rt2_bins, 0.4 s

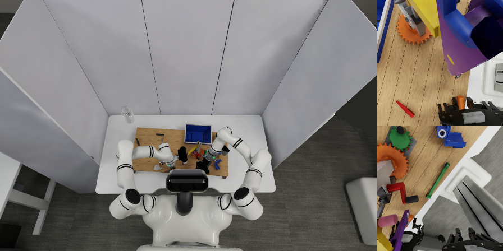R 222 -74 234, -41 39 -82, -81 -57 14, 21. L 288 76 116, 1 -11 -99, -99 -15 1, 25. Camera -162 13 1510, 48 -2 -87, -1 -100 2

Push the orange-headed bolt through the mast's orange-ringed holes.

0 128 128 128 128 128 128 166 128 127 122 128 127 128 152
